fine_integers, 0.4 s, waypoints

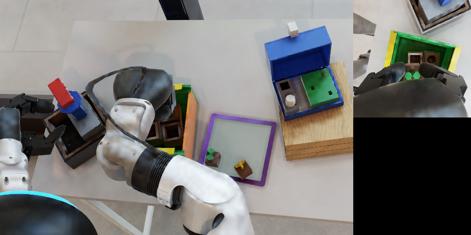R 337 79 109, -11 26 -96, 97 24 -5, 21, tips -20 74 128, -21 101 123, -51 43 53. L 336 242 94, 55 -61 -57, 78 63 7, 36, tips 20 57 127, 17 96 125, 47 33 51. Camera 1 -199 854, 40 25 -88, 12 -97 -23
33701,7865,10924,-17830,-22676,-1921,2121,-1986,7448,12786,-2072,10127,12275,-5066,4264,5330,33596,24159,9392,9879,19740,-4286,3607,2029,5747,12743,1653,9583,12515,4715,3319,5073

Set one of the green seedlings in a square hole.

33983,8426,8680,-18055,-22675,-1831,1761,-1988,7438,12789,-2089,10179,12290,-5066,4264,5329,33605,24177,9370,9880,19742,-4284,4094,2024,5793,12738,1643,9548,12506,4715,3319,5072
